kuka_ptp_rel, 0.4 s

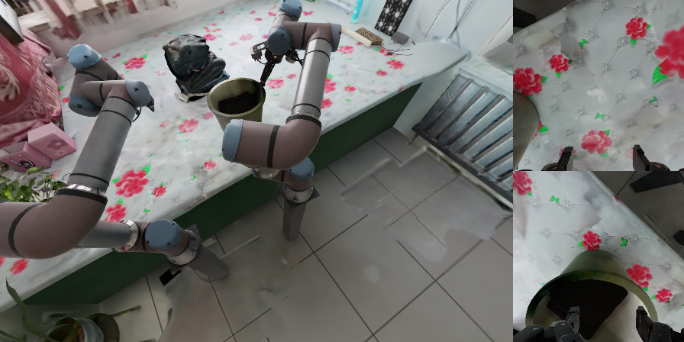R joints 48 -115 102 -79 -69 -85, 384 -343 408, 26 25 -93, -69 72 0, 62. L joints 60 -103 98 -102 -90 -10, 474 186 413, 28 -16 -95, 34 94 -6, 64. Camera -400 35 1016, 51 -18 -84, -45 -89 -8

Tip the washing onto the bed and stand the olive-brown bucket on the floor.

R: PTP_REL {A1 2.05, A2 6.90, A3 -5.16, A4 8.06, A5 -0.25, A6 -24.76}
R: GRIP(62.6)
L: PTP_REL {A1 -3.71, A2 13.71, A3 -13.12, A4 0.91, A5 -4.27, A6 5.89}
L: GRIP(63.2)
